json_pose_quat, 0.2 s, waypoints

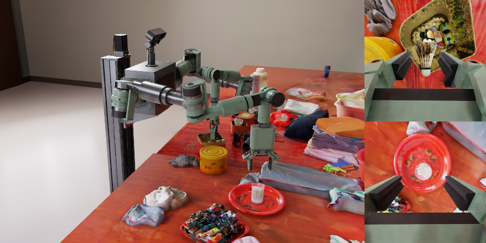R 693 -311 154, 0 0 -100, 91 41 0, 74. L 377 65 122, 0 0 -100, -9 100 0, 51. Base. Camera 903 -1720 874, -35 87 -34, 93 37 0
{"right": {"position": [0.693, -0.311, 0.154], "rotation": [0.001, 0.542, 0.840, 0.001], "gripper": 0.074}, "left": {"position": [0.377, 0.065, 0.122], "rotation": [0.002, -0.045, 0.999, 0.002], "gripper": 0.051}, "base": [0.000, 0.000, 0.000]}

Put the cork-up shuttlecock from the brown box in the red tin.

{"right": {"rotation": [0.001, 0.542, 0.840, 0.002], "gripper": 0.075}, "left": {"position": [0.378, 0.065, 0.122]}, "base": [0.000, 0.000, -0.001]}
